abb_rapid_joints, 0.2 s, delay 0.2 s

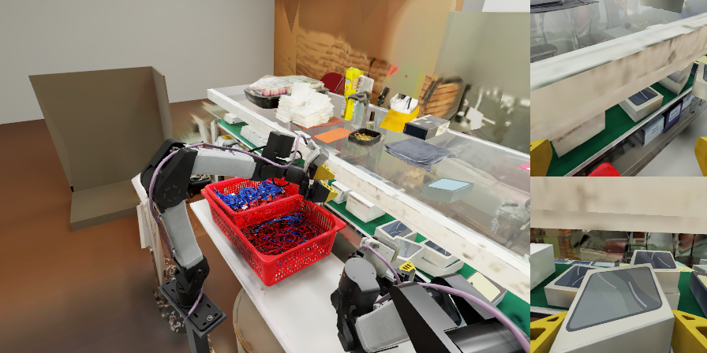R joints 58 102 36 75 64 -9, 324 -72 81, 99 -11 7, -11 -99 2, 61. L joints -5 83 60 2 45 15, 399 154 152, 59 -77 -26, -79 -61 1, 93. Camera -244 -212 579, 62 61 -49, 70 -72 0
T_ROB_R: MoveAbsJ [58.1,101.8,36.1,74.8,64.2,-9.4], vmax, fine, tool0;
T_ROB_R: g_MoveTo 60.8;
T_ROB_L: MoveAbsJ [-5.5,82.6,59.6,1.8,45.1,14.5], vmax, fine, tool0;
T_ROB_L: g_MoveTo 93.4;

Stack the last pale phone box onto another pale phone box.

T_ROB_R: MoveAbsJ [60.4,112.0,55.7,68.6,66.9,-9.5], vmax, fine, tool0;
T_ROB_R: g_MoveTo 19.1;
T_ROB_L: g_MoveTo 94.2;
